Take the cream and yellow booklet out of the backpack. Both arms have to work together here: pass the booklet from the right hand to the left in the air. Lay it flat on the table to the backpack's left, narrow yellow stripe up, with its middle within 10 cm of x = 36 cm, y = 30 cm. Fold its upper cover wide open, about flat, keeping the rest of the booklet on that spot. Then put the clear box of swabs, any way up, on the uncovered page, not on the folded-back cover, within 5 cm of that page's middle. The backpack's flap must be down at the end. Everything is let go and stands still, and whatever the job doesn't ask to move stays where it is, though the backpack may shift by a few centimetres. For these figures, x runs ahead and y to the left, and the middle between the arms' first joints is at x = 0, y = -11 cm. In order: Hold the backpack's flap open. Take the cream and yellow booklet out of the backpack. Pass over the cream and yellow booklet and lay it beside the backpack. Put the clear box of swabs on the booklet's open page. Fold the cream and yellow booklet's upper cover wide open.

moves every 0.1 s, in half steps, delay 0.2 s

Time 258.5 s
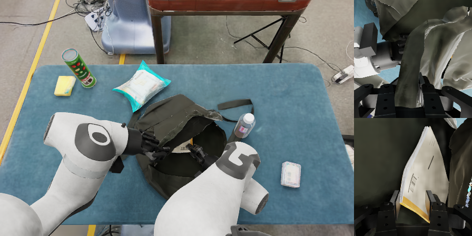C566 R508712305444556562464417542033e507573223 L487670296572569504455542579012e434552202

R508492512511488506500
R503492512511488506500
R501492511513488505500
R500494509512486503500e511506532
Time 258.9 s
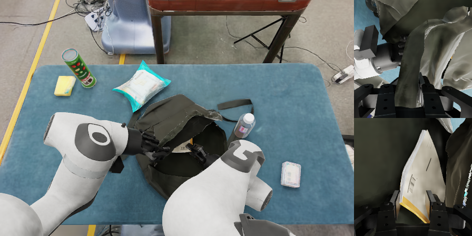C566 R509711306439553560465415539033e509574226 L487670296572569504455542579012e434552202

R503498507510490502500e508506527
R506500508509492500500
R504500509509496500500
R500498509508496498500
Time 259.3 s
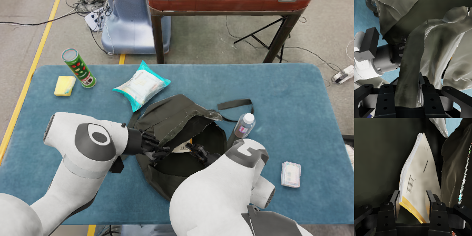C566 R508710306436550558465413536033e510574228 L487670296572569504455542579012e434552202

R499500507506496499500
R500498509506496499500
R502500508506498499500
R502500508
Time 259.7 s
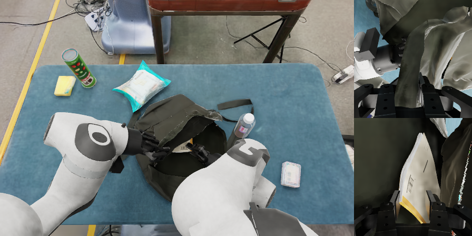C566 R508710306435549558465413534033e510574229 L487670296572569504455542578012e434552202

R503502505
R502502504
R501504502
R501504502
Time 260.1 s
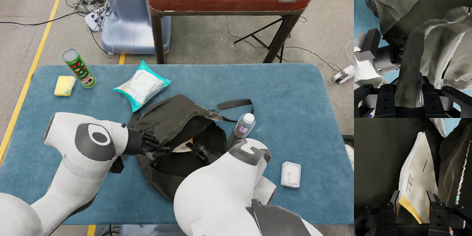C566 R509709307434548559465412532033e511574230 L487670295572569504455543578012e434552202

R501504502
R501504502
R501504502
R503504501
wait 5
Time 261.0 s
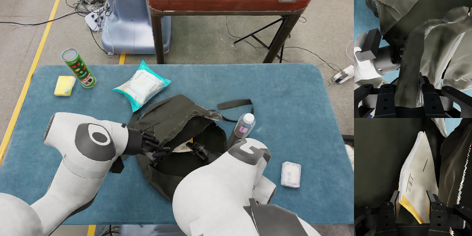C566 R509710307435548558464412532033e510574230 L487670295572569504455543579012e434552202

hold
R498500501498500501467
R498500501498500501467
R498500501498500501469
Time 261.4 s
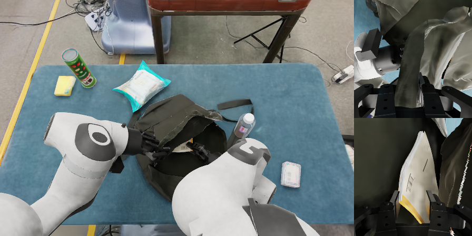C566 R509710307435548558464412532032e510574230 L487670295572569504455543579012e434552202

R498498501498500501485
R502500499498502501488
R502500499498502501488
R502500499498502501488
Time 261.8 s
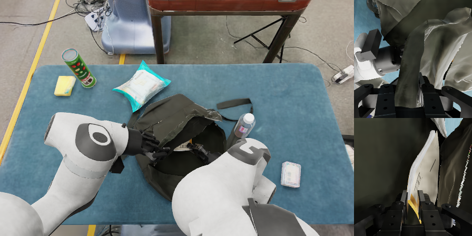C566 R508710307434547558464412531012e510575230 L487671295572569504455543578012e434552203

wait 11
R506500493 L496496506
R509498487499500498490 L494496511
R515496480 L492498517
R518494472498500496490 L491498519
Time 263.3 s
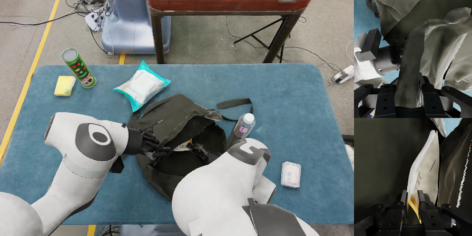C566 R509710307434547559465412532012e510574230 L487670296572569504455543578012e434552203

R520494467e534470493 L490502520
R519492460e541466494 L485506520
R517490457498498496490 L483508521
R518490454498496496490 L482512524
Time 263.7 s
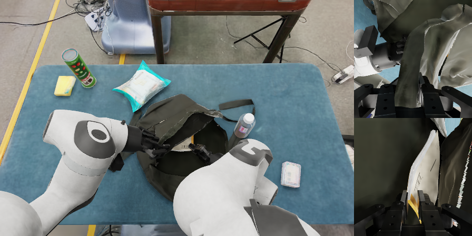C566 R510710307435548559465412533012e511574230 L487669298573569506455542579012e434552203

R519490451497494495490 L482514524
R519490451497494495490 L482518522
R516490453498492496490 L481520520495502503490
R513492452500492496490 L483522515495502503490
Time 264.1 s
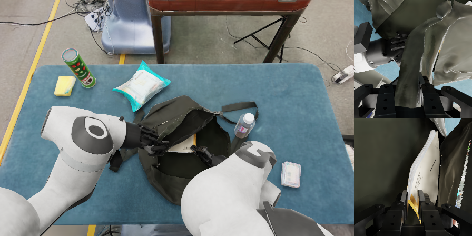C566 R513709305437549560465413535012e513572229 L487667300573568506455541579012e434552204

R510492451500490496490 L483522510495502503490
R508494452499490494490e549466492 L484522508495500504490
R506494455498490496490e546470494 L485522505495500504490
R501494460498490496490 L484522503
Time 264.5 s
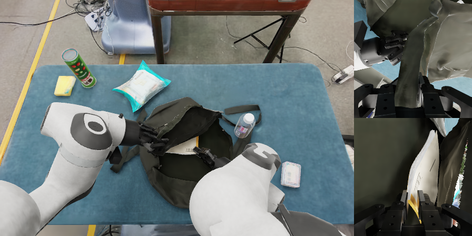C566 R515708303437550560465413535012e516570229 L486667302574567505456542579012e434552205

R500496462499490498490 L484522503
R499498465501490497490 L486520504
R502498466501490497490 L488516503
R502498466501490497490 L490510507
